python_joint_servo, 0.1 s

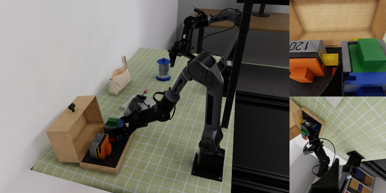R joints 25 76 -59 43 64 62, 195 -56 227, 3 68 -73, -79 -43 -44, 82. L joints -14 98 -27 -29 -39 16, 378 281 84, 91 10 -41, 10 -99 -2, 68. Camera 0 1059 745, 27 -81 -52, -95 -32 0
right.servo_j([0.441, 1.331, -1.034, 0.748, 1.122, 1.075])
right.gripper.move(0.082)
left.servo_j([-0.245, 1.704, -0.478, -0.499, -0.684, 0.274])
left.gripper.move(0.068)

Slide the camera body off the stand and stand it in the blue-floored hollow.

left.servo_j([-0.240, 1.726, -0.472, -0.461, -0.706, 0.246])
left.gripper.move(0.027)
